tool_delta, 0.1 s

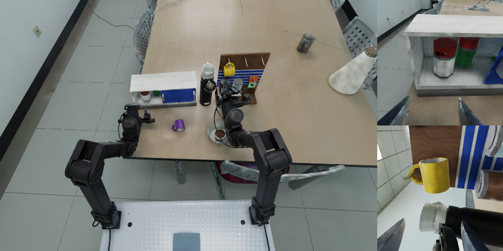R 146 709 610, -9 -18 98, -1 98 18, 63. L -261 819 566, -1 23 97, 100 1 1, 56. Camera 921, -2 87 50, 100 2 0

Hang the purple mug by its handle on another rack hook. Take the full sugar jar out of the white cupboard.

R467513480480475477501 L497518536504502498500
